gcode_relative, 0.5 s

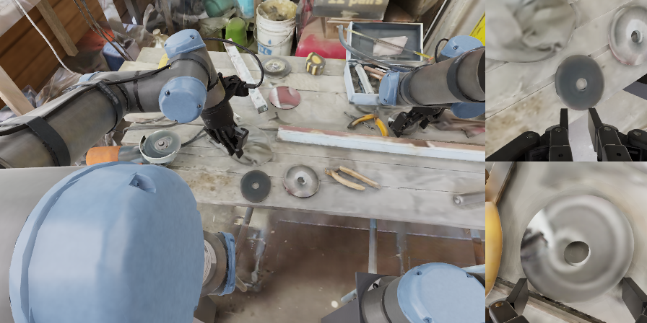R 542 -400 6, 1 0 -100, 44 -90 1, 87. L 322 123 134, -13 -28 -95, -41 -86 31, 21. Camera -114 9 764, 54 12 -83, 13 -99 -6

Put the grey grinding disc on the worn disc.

T1 G91 G1 X2.6 Y1.3 Z-1.9 A0.0 B0.0 C0.0 S87.4
T2 G91 G1 X0.0 Y0.0 Z0.0 A0.0 B0.0 C0.0 S21.0
